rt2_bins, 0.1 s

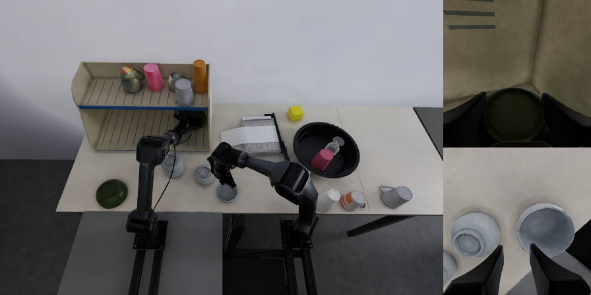R 209 15 114, 4 4 -100, -78 -63 -6, 34. L 602 151 82, 90 -35 -27, -37 -93 -1, 70. Camera -181 33 1017, 52 -2 -86, -1 -100 2

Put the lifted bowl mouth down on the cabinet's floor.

0 128 128 123 128 128 128 167 128 128 129 128 127 128 1
